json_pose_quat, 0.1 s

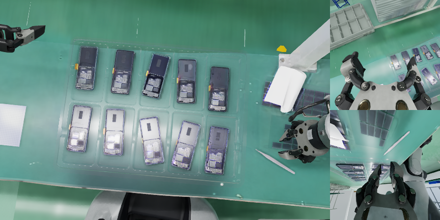R 313 -276 89, -18 24 -95, -94 -34 10, 24. L 458 349 285, 80 -20 -56, -26 -97 -3, 121. Camera 234 11 847, 15 3 -99, 17 -98 0
{"right": {"position": [0.313, -0.276, 0.089], "rotation": [0.044, -0.806, 0.572, 0.146], "gripper": 0.024}, "left": {"position": [0.458, 0.349, 0.285], "rotation": [0.050, 0.874, -0.122, 0.467], "gripper": 0.121}}

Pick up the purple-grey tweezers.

{"right": {"position": [0.301, -0.278, 0.077], "rotation": [0.018, -0.761, 0.636, 0.125]}}
